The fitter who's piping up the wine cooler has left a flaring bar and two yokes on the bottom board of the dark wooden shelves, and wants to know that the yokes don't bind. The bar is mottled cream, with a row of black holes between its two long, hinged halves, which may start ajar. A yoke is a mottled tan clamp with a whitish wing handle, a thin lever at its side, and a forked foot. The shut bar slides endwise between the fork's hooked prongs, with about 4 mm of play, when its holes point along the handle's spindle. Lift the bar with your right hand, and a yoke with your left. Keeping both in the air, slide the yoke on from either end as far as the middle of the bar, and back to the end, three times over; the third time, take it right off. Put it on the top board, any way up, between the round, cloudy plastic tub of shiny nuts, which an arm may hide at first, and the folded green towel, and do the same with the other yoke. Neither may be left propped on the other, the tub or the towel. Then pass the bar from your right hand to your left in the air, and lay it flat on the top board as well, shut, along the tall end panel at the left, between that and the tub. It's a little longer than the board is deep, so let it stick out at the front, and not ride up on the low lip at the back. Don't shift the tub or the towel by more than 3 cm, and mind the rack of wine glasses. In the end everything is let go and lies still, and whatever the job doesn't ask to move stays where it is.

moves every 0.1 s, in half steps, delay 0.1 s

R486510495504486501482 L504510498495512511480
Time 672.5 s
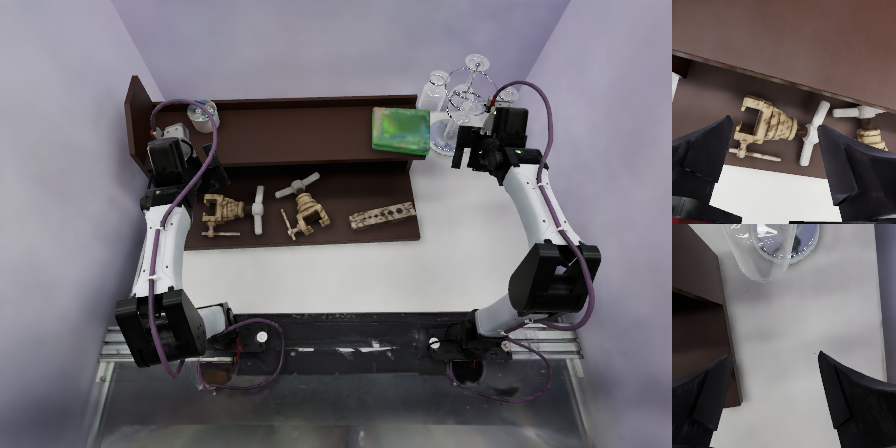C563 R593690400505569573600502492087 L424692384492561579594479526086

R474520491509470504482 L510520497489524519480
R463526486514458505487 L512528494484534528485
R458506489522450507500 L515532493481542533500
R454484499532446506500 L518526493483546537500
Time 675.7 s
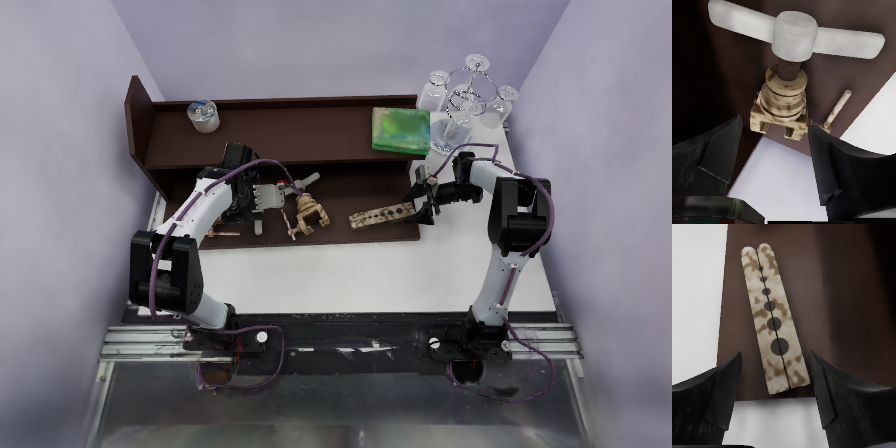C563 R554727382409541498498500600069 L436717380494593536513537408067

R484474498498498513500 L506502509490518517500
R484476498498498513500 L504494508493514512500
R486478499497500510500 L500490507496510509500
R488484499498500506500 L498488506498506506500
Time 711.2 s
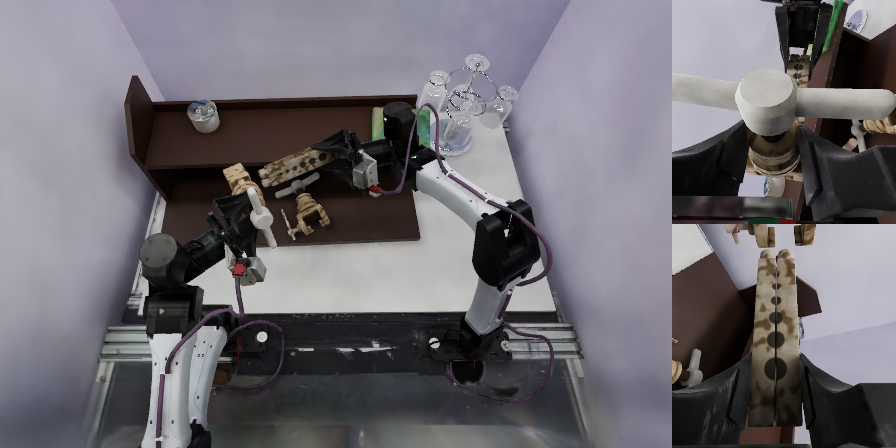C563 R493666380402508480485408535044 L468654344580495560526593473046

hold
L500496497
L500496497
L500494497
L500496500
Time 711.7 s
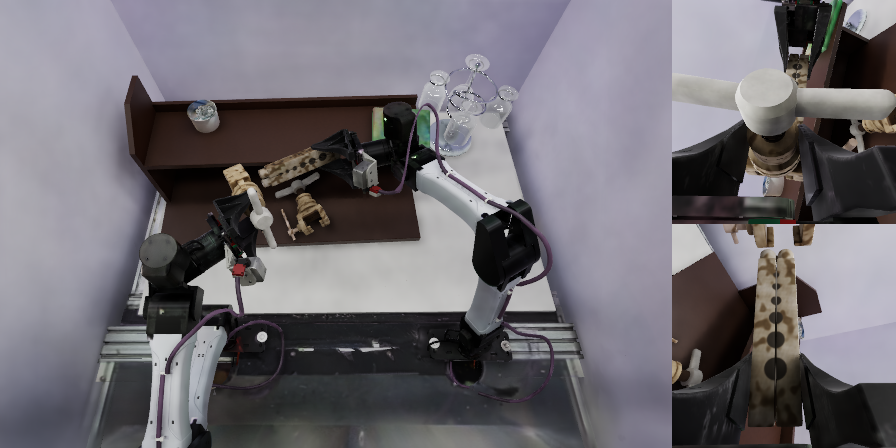C563 R493666380402508480485408535044 L468654344580495560526593473046

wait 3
L475484511492498497490
L449472519484496495490
L450470521484498495490
L463468530479504492490
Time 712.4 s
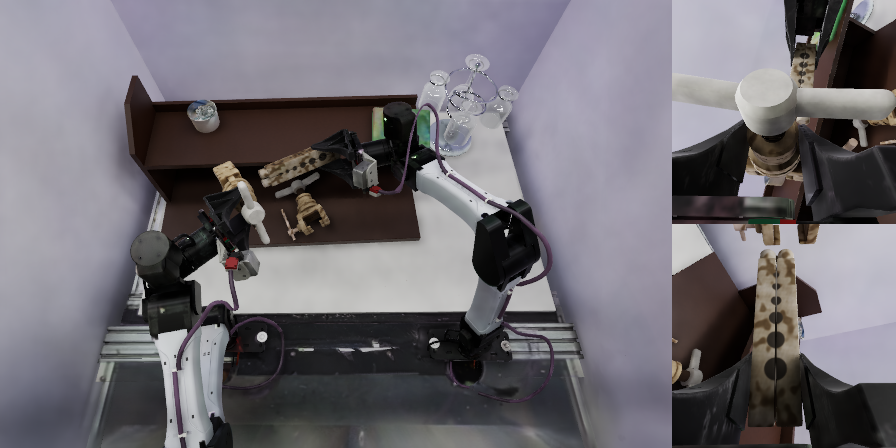C563 R493666380402508480485408535044 L460651347574496567530591472046

L486470532472516487490
L488468536465518484490
L474470556461508482490
L467486570458500477490
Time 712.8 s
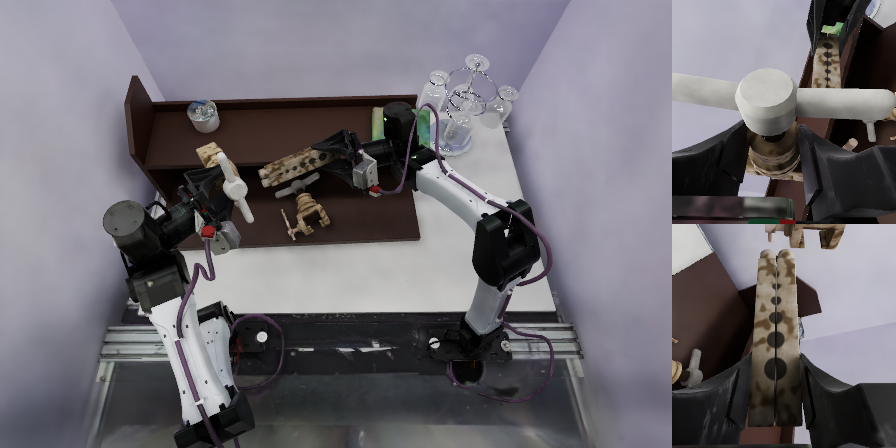C563 R493666380402508480485408535044 L456641353576499566531588465046

L471502573454498474490
L477510575451496472490
L481508580451494469490
L488502578455492470490
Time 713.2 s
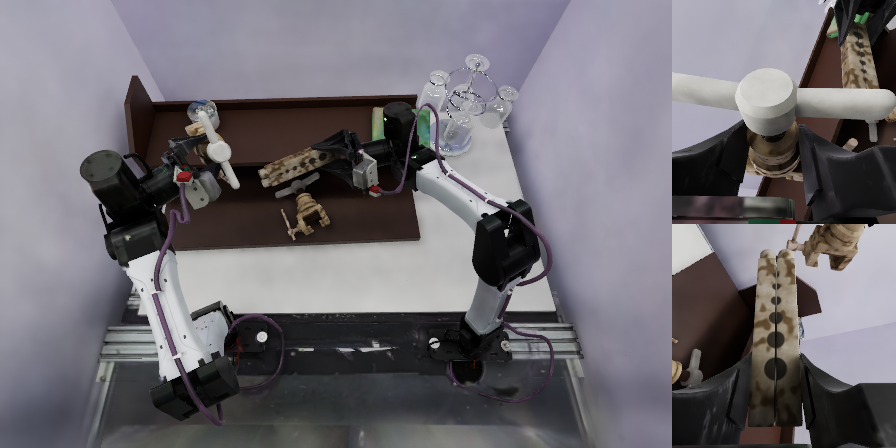C563 R493666380402508480485408535044 L449637367574503567540579453046

L495508551463496476490
L500510554464494474490
L504510560464494474490
L507504575462496470490
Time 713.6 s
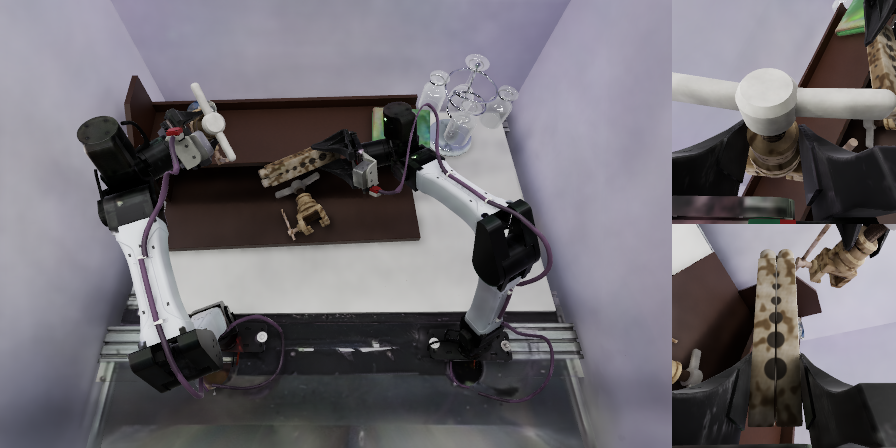C563 R493666380402508480485408535044 L447635378572505569549568445046

L506506559469496475490
L505512561469494475490
L510512561472494474490
L519502573471498472490
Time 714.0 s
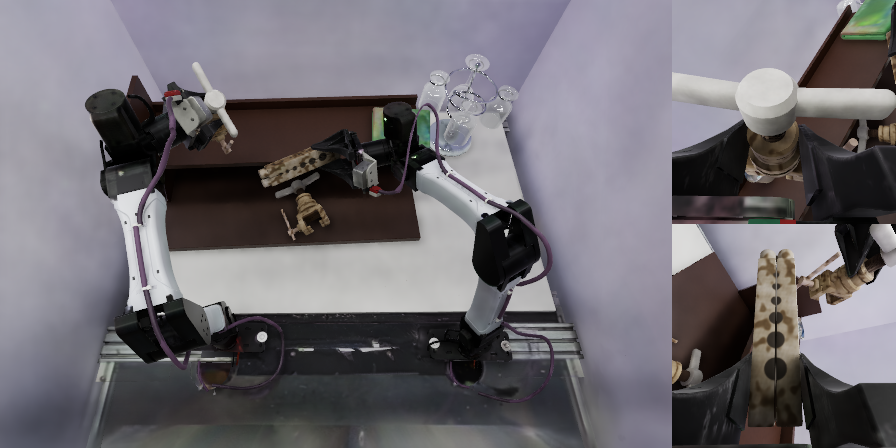C563 R493666380402508480485408535044 L446636390570507571557554438046

L519500556478498476490
L519508559476498475490
L522512558474498474490
L529510568474500471490
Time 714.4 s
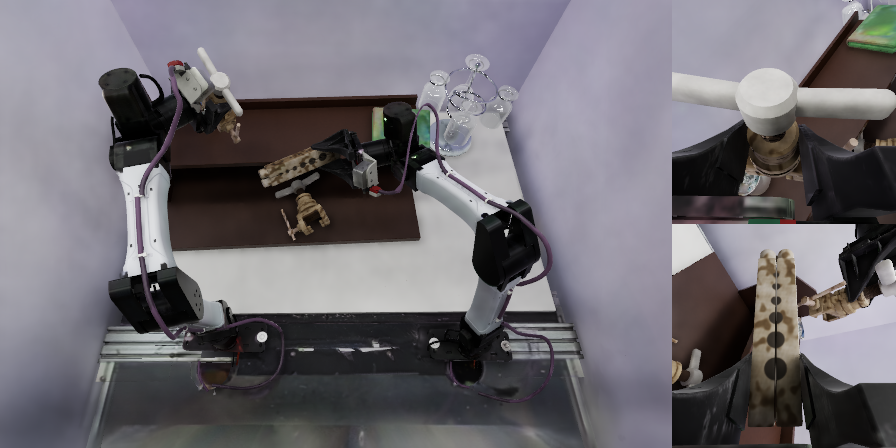C563 R493666380402508480485408535044 L447638402570508571563541434046

L528506553480502476490
L529518548479502475490
L533524544476504472490
L538526553474506471490
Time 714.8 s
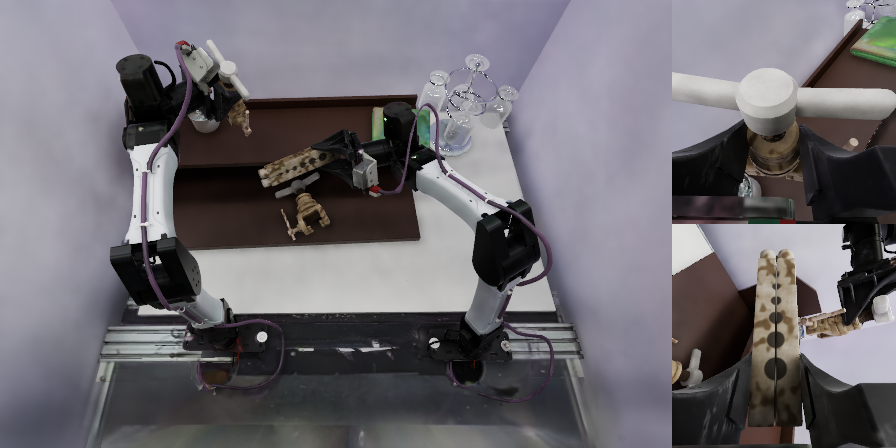C563 R493666380402508480485408535044 L450643413570509571566528431046

L536516539480506476490
L536530532479508477490
L536542522478510476490
L539544518478512476490
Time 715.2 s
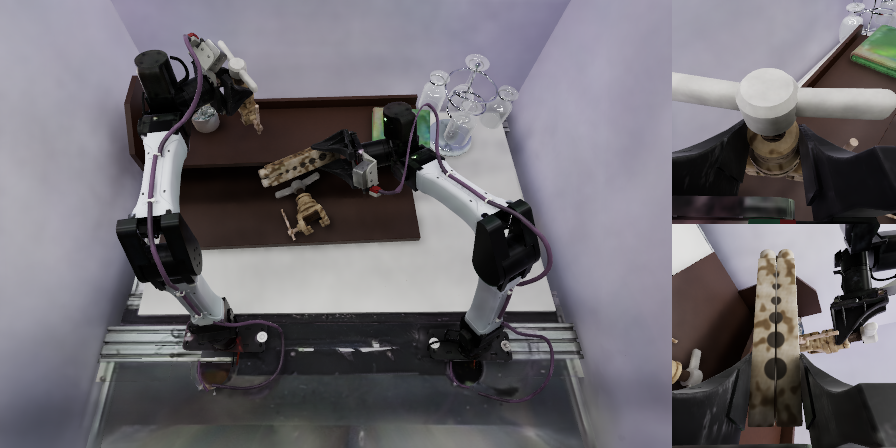C563 R493666380402508480485408535044 L453650422572509569568516428046

L538540513479514477490
L534546500481512481490
L531542488483512485490
L528538478488512489490
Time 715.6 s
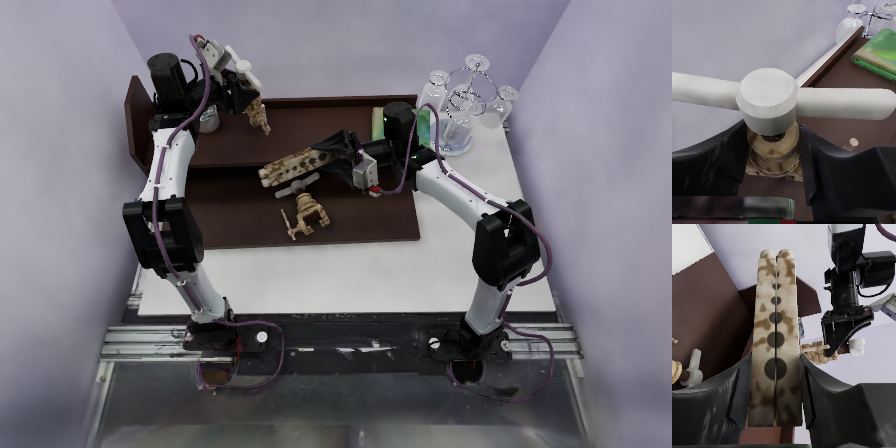C563 R493666380402508480485408535044 L454657427573509568568507427046

L527538477488512489490
L527540477487512488490
L528540476485512489490
L525540476485512489490
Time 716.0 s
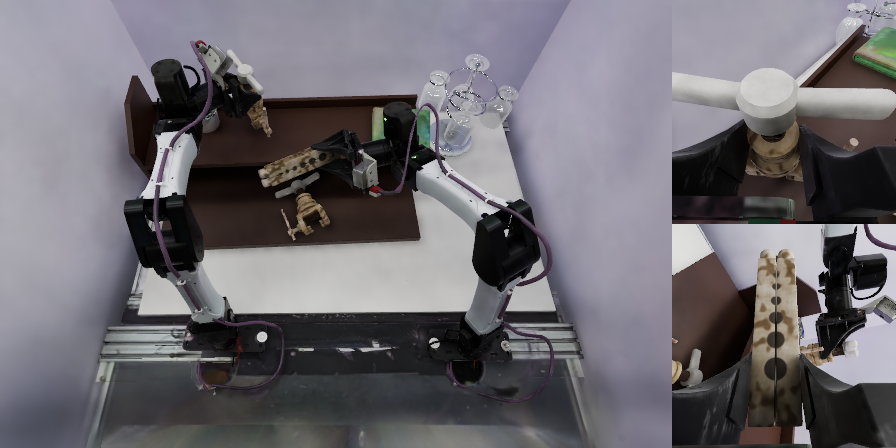C563 R493666380402508480485408535044 L455660428573507568567507426046

L526540474485510489490
L526540474485510489490
L524540473484510491490
L524532473486510492490
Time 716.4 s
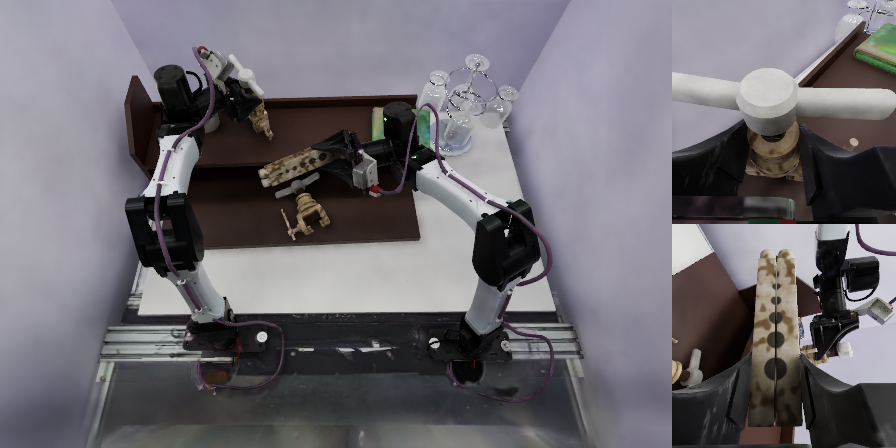C563 R493666380402508480485408535044 L455663428574507567567507426046

L523526475486510492490
L523522475486510492490
L523522475486510492490
L523524475486510492490
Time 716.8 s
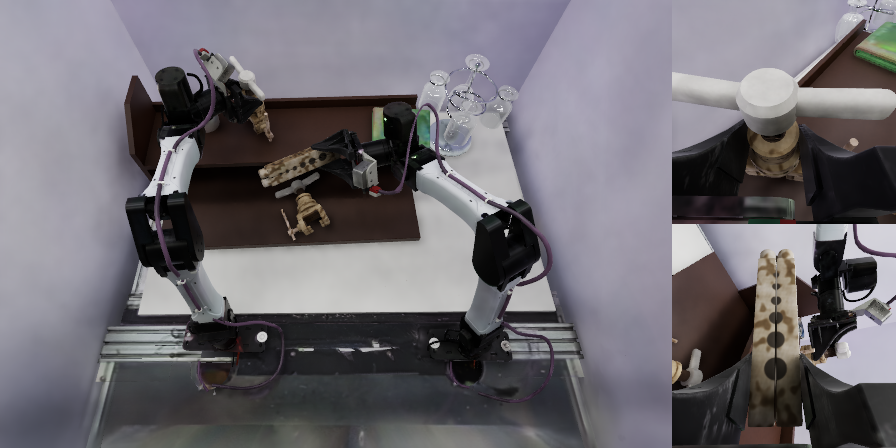C563 R493666380402508480485408535044 L455664428574507567567507426046

L523524475486510492490
L522520477486510492490
L517510480489508495490
L517510480489506495490
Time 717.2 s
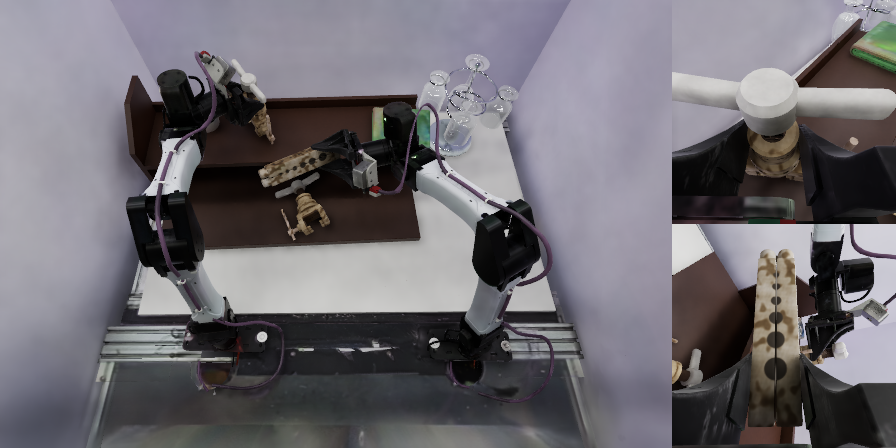C563 R493666380402508480485408535044 L456665427575507566566505425046

L513508482491506496490
L511508485492504497490
L509508487491504499490
L509508487493504500490
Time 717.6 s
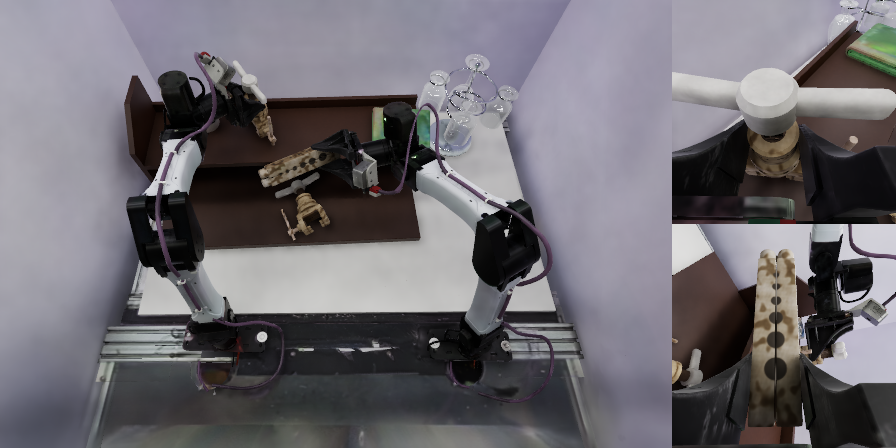C563 R493666380402508480485408535044 L457666427576506565565503424046

L508506489493504500490
L504506491
L501504496
L496502499
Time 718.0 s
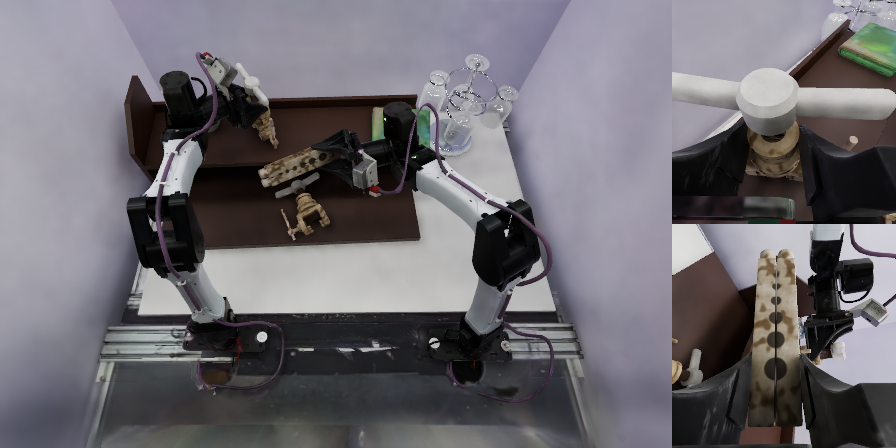C563 R493666380402508480485408535044 L458666425577507563564500423046

L494502501
L496502502
L496502502
L496506502
L496512502
L496518502
L496520502
L496518502500498500525
